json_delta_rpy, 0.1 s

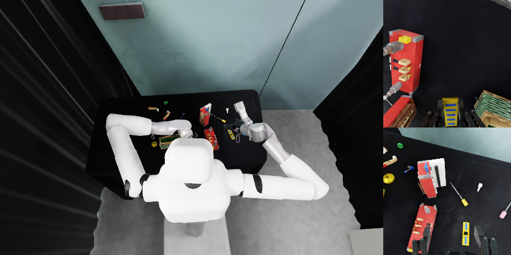R 416 -229 223, 62 31 -72, 45 -89 0, 72. L 371 -1 101, 24 -17 -96, -46 84 -27, 25. Camera -193 4 1278, 48 0 -88, 0 -100 0

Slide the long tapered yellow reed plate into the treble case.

{"left": {"position": {"x": 4.8, "y": -0.3, "z": 9.5}, "rotation": {"roll": -2.8, "pitch": -0.4, "yaw": 2.7}, "grip": 0.00}}
